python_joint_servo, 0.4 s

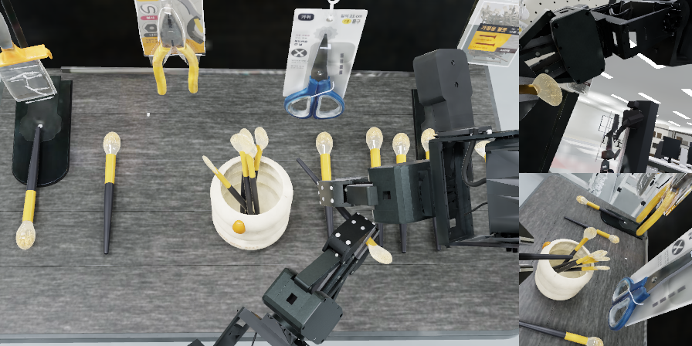R joints -39 -39 45 -94 -97 56 -19, 488 -65 206, 30 63 -72, 42 -76 -49, 19. L joints -19 19 -71 -82 -44 13 41, 443 -87 199, 76 -58 29, 7 -37 -93, 9. Camera 153 29 875, 47 -1 -88, 3 -100 3
right.servo_j([-0.686, -0.681, 0.791, -1.635, -1.697, 0.980, -0.336])
right.gripper.move(0.019)
left.servo_j([-0.333, 0.339, -1.244, -1.422, -0.775, 0.231, 0.708])
left.gripper.move(0.009)

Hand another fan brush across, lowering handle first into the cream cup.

right.servo_j([-0.764, -0.699, 0.763, -1.599, -1.760, 1.053, -0.356])
right.gripper.move(0.020)
left.servo_j([-0.301, 0.368, -1.213, -1.504, -0.715, 0.239, 0.672])
left.gripper.move(0.000)
